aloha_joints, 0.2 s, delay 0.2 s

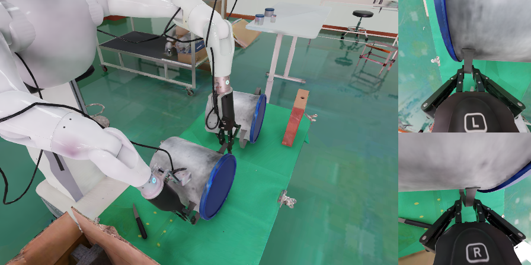R joints 90 -74 -84 38 -92 -48 17, 548 -74 91, 27 33 -91, 96 -4 27, 29. L joints -110 70 94 -43 89 71 -24, 541 206 205, 19 -6 -98, -98 -4 -19, 21. Camera 817 -427 841, -42 65 -64, 84 54 0
[-1.916, 1.230, 1.639, -0.754, 1.559, 1.232, -0.426, 0.22, 1.563, -1.300, -1.471, 0.670, -1.606, -0.837, 0.292, 0.30]

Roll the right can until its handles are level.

[-1.843, 1.190, 1.633, -0.662, 1.552, 1.187, -0.310, 0.00, 1.624, -1.297, -1.507, 0.795, -1.657, -0.867, 0.446, 0.00]
